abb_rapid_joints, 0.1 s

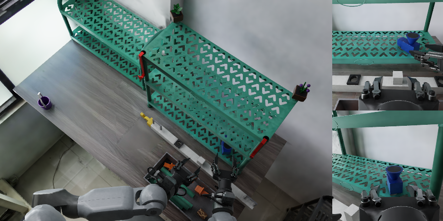R joints -44 59 -22 87 39 -4 15, 601 -2 100, 83 46 -32, 48 -88 -2, 65. L joints 57 -63 14 -106 -44 25 -49, 496 81 95, 84 -5 -54, -6 -100 1, 55. Camera 155 -40 1320, 34 27 -90, 62 -79 0
T_ROB_R: MoveAbsJ [-43.9,59.4,-21.7,87.4,39.1,-4.5,14.7], vmax, fine, tool0;
T_ROB_R: g_MoveTo 65.1;
T_ROB_L: MoveAbsJ [56.9,-63.1,14.4,-106.4,-44.0,25.3,-48.9], vmax, fine, tool0;
T_ROB_L: g_MoveTo 55.5;

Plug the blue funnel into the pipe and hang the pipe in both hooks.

T_ROB_R: MoveAbsJ [-43.6,60.0,-21.9,87.2,38.9,-5.4,15.6], vmax, fine, tool0;
T_ROB_R: g_MoveTo 65.6;
T_ROB_L: MoveAbsJ [56.3,-64.1,14.9,-105.6,-44.4,26.0,-49.7], vmax, fine, tool0;
T_ROB_L: g_MoveTo 56.2;
